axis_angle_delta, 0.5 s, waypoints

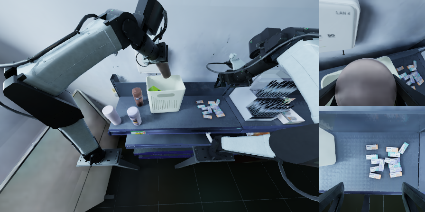R 269 -349 257, 42 1 -91, 2 -100 0, 84. L 364 -20 343, 68 -38 -62, -29 -92 25, 63. Camera -83 3 553, 61 -3 -79, -3 -100 2

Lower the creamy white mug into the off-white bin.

right gripper: 8.4
left position: 0.3 -2.8 0.2; rotation: -0.88 0.00 -0.48 5.0; gripper: 4.5
